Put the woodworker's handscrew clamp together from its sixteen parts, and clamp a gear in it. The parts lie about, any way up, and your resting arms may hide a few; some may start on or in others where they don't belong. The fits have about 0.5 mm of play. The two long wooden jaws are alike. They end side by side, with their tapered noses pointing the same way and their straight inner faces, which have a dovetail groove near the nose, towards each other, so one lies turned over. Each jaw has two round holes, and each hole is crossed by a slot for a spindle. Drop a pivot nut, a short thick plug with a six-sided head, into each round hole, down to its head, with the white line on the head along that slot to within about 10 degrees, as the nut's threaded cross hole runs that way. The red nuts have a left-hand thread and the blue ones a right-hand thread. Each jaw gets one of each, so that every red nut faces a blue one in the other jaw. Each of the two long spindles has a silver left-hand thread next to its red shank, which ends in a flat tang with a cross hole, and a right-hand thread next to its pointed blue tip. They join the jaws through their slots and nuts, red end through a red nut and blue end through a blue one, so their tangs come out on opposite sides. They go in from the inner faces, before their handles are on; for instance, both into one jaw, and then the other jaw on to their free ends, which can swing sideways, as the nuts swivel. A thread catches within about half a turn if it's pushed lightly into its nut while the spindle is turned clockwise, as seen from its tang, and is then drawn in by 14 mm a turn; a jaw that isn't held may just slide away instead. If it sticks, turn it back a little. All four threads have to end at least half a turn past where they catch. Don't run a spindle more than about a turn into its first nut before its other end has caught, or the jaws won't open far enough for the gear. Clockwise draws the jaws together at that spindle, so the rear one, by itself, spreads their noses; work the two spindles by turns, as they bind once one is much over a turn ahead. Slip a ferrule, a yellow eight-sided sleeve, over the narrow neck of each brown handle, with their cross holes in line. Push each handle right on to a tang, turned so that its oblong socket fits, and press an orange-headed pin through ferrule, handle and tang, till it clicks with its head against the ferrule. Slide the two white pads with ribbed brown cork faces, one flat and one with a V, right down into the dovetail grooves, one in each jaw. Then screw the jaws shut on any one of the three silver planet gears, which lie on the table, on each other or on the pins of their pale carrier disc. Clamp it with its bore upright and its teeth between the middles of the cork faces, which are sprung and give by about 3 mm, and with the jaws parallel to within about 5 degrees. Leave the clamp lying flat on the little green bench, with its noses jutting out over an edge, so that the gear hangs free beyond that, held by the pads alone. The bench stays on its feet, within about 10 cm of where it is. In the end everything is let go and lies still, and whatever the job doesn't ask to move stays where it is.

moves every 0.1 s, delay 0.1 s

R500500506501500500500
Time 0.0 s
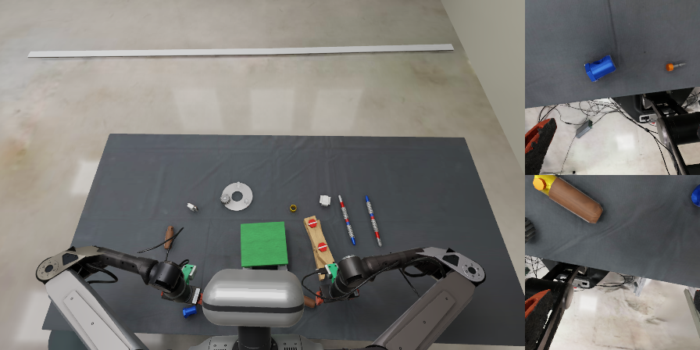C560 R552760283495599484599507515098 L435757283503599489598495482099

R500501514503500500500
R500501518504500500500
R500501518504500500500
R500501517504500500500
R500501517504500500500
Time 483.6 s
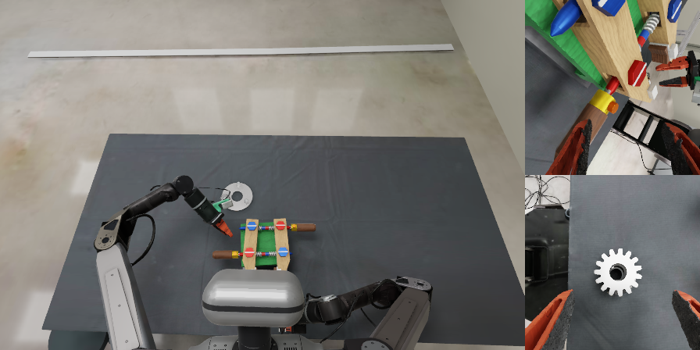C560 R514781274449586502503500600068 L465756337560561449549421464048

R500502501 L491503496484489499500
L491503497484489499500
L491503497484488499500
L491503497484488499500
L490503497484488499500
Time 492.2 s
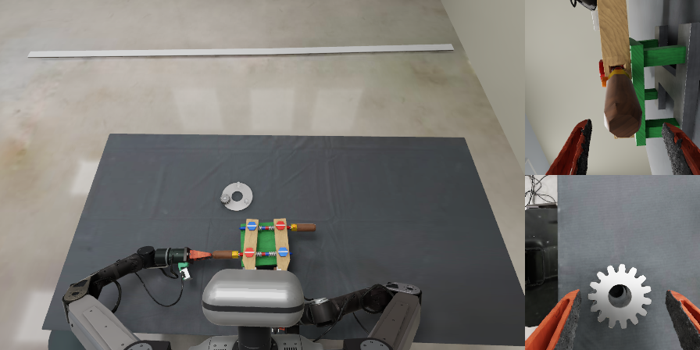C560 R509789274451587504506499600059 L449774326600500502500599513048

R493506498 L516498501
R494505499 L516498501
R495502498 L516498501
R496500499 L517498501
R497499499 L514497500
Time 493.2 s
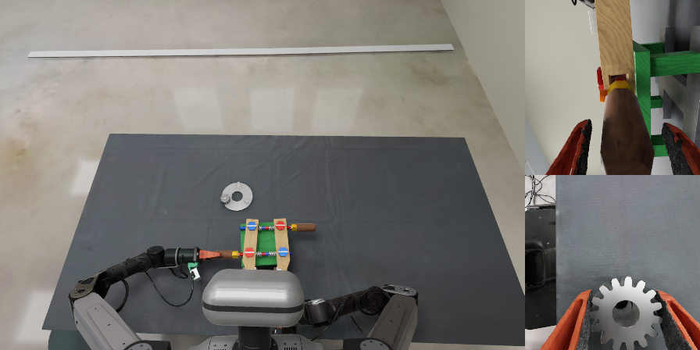C560 R507791274450587503506500600043 L458774326600500501500599513048

R499499500500500500460
L500499501500500500460
L500499500500500500460
L500500500500500500465
L500501500499500500471
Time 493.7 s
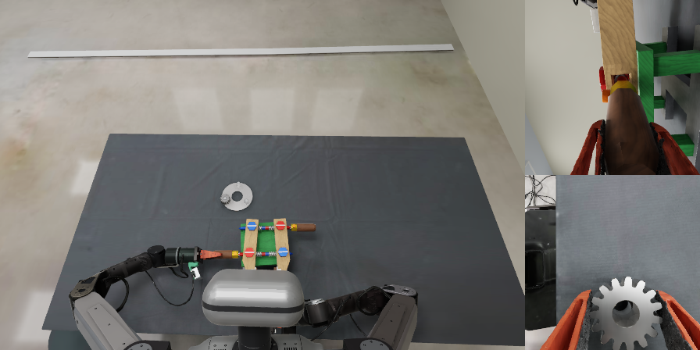C560 R507791274450587503506500600043 L458773326600499501501599513029

L500501500499500500471
L500501500500500500471
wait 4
R500494500
R500488499
R499483499
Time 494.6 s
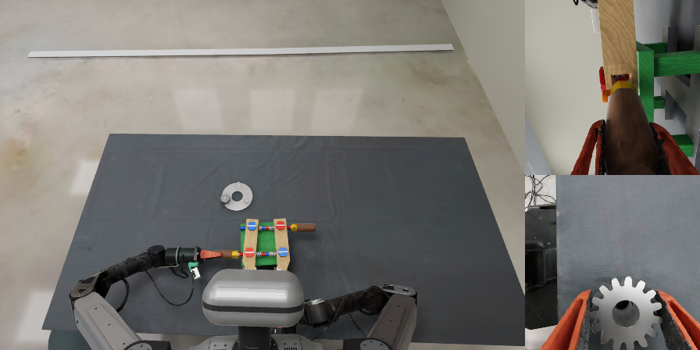C560 R508791273451587503507501600043 L458773326600499501501599513029

R497483501
R497484503
R497483505
R497482506
R497482506
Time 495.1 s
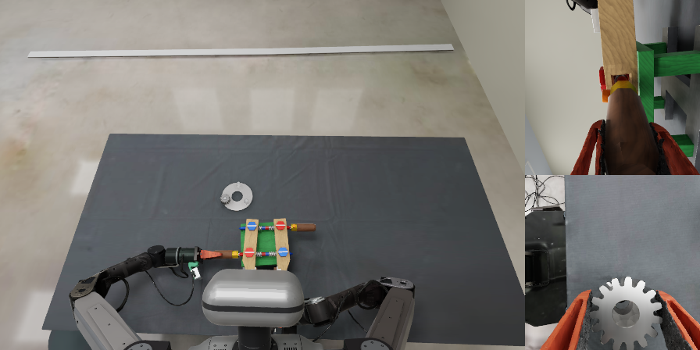C560 R507784274451587502507501600043 L458773326600499501501599513029

R497482506
R497483506
R497483507
R497483507
R496483507502498501490
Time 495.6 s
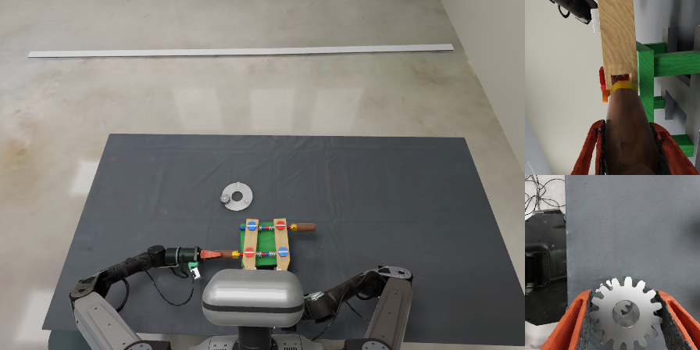C560 R507777276451587502507501600043 L458773326600499501501599513029

R496483507
R496482508
R496482507
R496482507
R496483508
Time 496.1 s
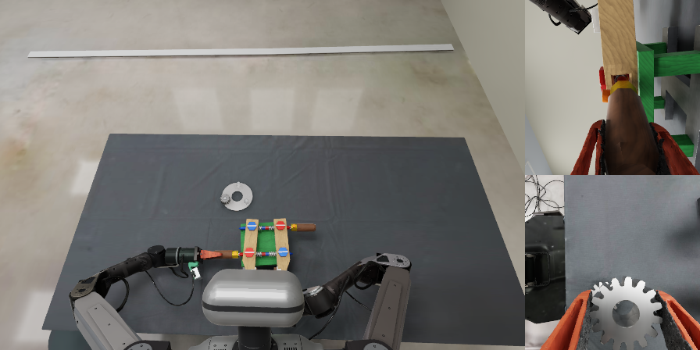C560 R506770279451587502506501600043 L458773326600499501501599513029

R495484510
R495485511501498501490
R496485512
R496485514
R496485513
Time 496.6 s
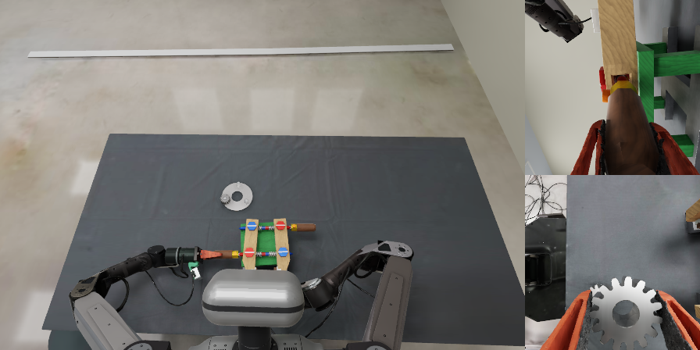C560 R504764282451587500504502600043 L458773326600499501501599513029

R496486512
R496488514
R495491516501499501490
R495492517
R496492517
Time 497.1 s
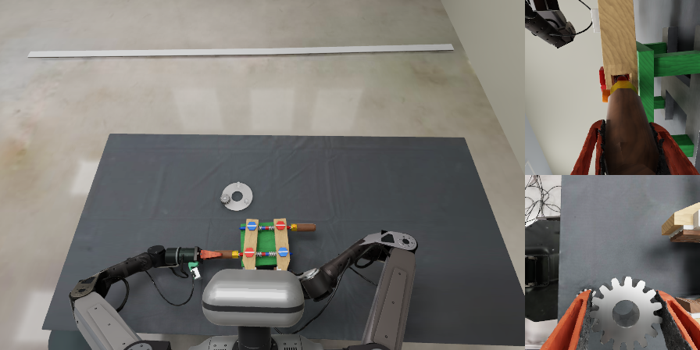C560 R502759287450587500503502600043 L458773326600499501501599513029

R497492517502499500490
R497492517
R496492517
R496495516
R496499516
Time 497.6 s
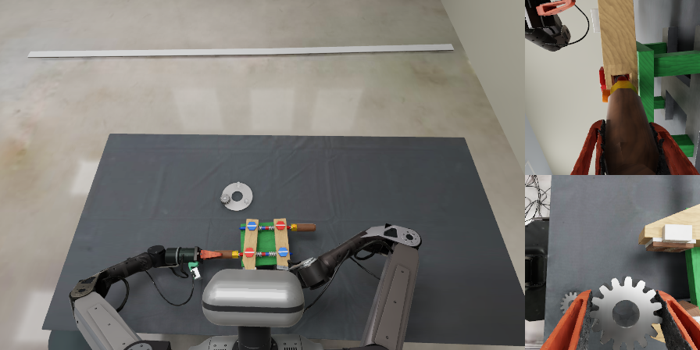C560 R500756293450587500501501600043 L458773326600499501501599513029

R496501514
R496501512500500501490
R496501510
R497501510
R497501509
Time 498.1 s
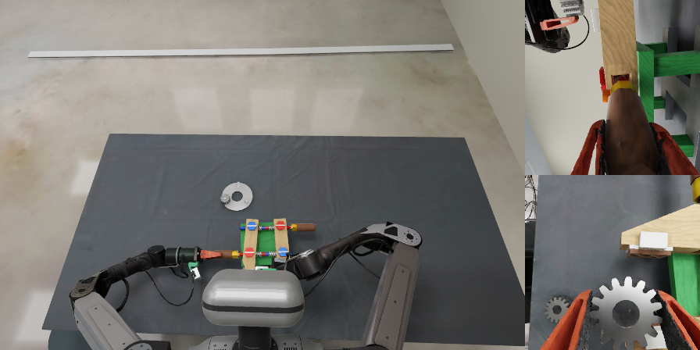C560 R499757299450587501501500600043 L458773326600499501501599513029

R497500507
R497500506
R497500506
R497500505
R498500504
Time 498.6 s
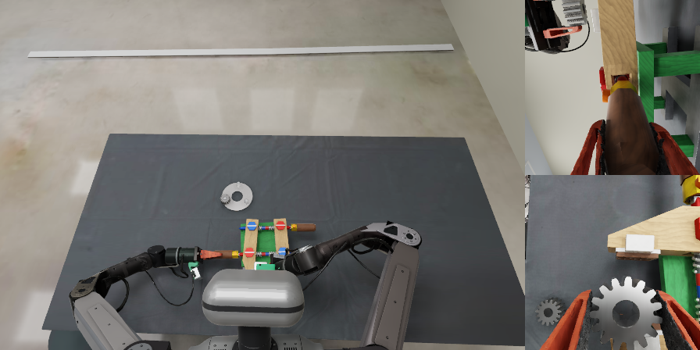C560 R498758302450587501502500600043 L458773326600499501501599513029

R498501503
R498501503500499500490
R498501503
R497501503
R498501503
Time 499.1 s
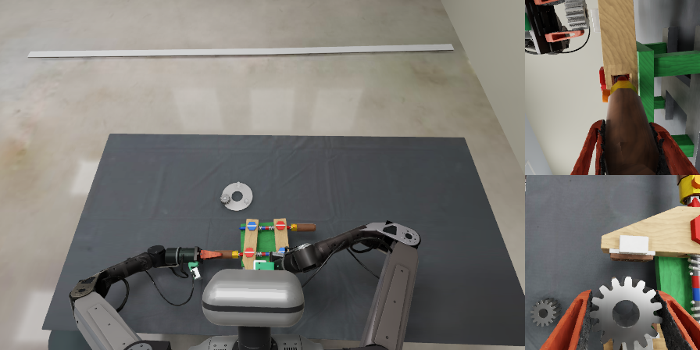C560 R497759304451587500501500600043 L458773326600499501501599513029

R498501502
R498500502
R498500502
R498500503
R498501503
